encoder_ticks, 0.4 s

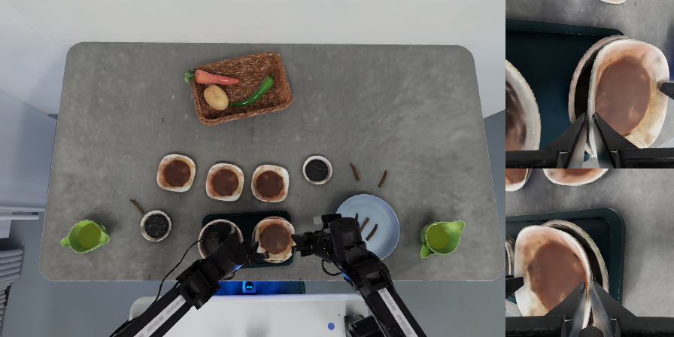R joints 17 75 41 -27 -28 25, 250 -133 69, 22 57 -79, 6 -82 -58, 5. L joints -50 91 51 -12 8 -57, 231 -21 65, 25 -56 -79, 0 -82 58, 6. Camera 303 -6 853, 18 -1 -98, -1 -100 1
2242,2907,2509,1742,1731,2335,5,1479,3087,2628,1909,2144,1397,6

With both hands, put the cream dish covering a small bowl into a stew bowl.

2242,2911,2505,1752,1732,2335,0,1479,3089,2623,1917,2141,1397,0
